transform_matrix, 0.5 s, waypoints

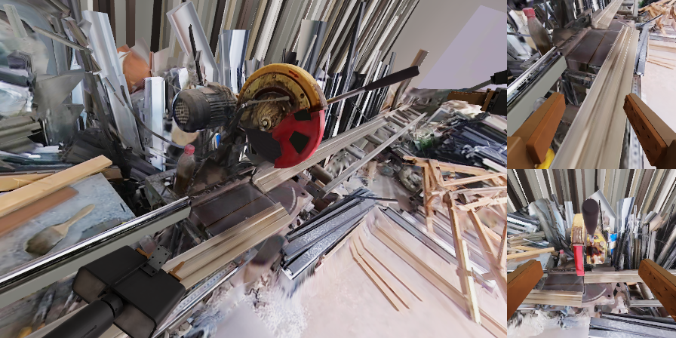R 610 -663 638, 86 36 -35, 38 -92 0, 72. L 592 -115 201, 59 -68 -44, -76 -65 -1, 42. Base. Head -30 42. Camera 338 -16 677, 64 -51 -58, -38 -86 33
right matrix: 0.325 0.384 0.865 0.610 0.138 -0.924 0.358 -0.663 0.936 0.003 -0.353 0.638; gripper: 0.072
left matrix: 0.276 -0.759 0.590 0.592 -0.339 -0.651 -0.679 -0.115 0.899 -0.013 -0.437 0.201; gripper: 0.042
base: 0.000 0.000 0.000
head: -0.522 0.733

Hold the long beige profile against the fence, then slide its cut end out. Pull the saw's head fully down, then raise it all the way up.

right matrix: 0.327 0.383 0.864 0.610 0.136 -0.924 0.359 -0.663 0.935 0.000 -0.354 0.638
left matrix: 0.279 -0.757 0.591 0.591 -0.339 -0.653 -0.677 -0.114 0.899 -0.011 -0.438 0.202; gripper: 0.072
head: -0.522 0.730
